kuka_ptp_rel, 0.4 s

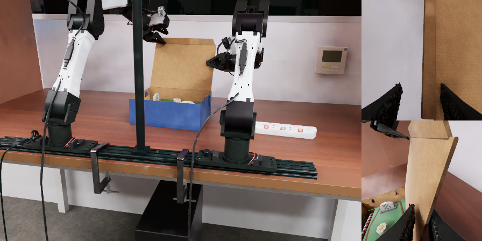R joints -3 122 87 5 -77 -16, 500 -117 201, 25 96 -11, 93 -27 -24, 13. L joints -9 123 130 -48 32 87, 545 83 295, 55 -62 -56, -68 5 -73, 45. Camera -749 -257 367, 93 19 -31, 20 -98 1

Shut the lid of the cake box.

R: PTP_REL {A1 -0.03, A2 -0.10, A3 0.01, A4 -0.49, A5 0.32, A6 0.01}
R: GRIP(11.6)
L: PTP_REL {A1 -0.01, A2 -0.18, A3 -0.34, A4 0.20, A5 -0.12, A6 0.09}
L: GRIP(0.0)
